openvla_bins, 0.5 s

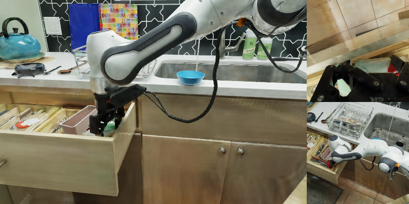R -150 119 747, 3 93 38, -48 34 -81, 89. Camera 271, 0 -92 -39

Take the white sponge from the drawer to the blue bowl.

128 128 128 129 127 127 254
